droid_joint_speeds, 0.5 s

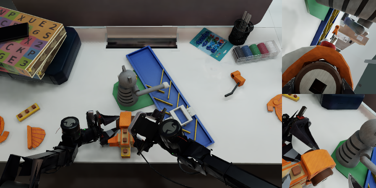R joints 49 81 52 4 0 -18, 292 29 184, 58 69 -44, 81 -52 26, 65. L joints -10 94 27 45 48 -96, 330 112 82, 47 -84 -27, 50 0 87, 51. Camera 5 1 938, 47 2 -88, 0 -100 -2

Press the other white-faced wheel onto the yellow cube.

[0.35, 0.17, 0.33, -0.44, 0.71, 0.72, 0.25, 0.00, 0.00, 0.00, 0.00, 0.00, 0.00, 0.88]
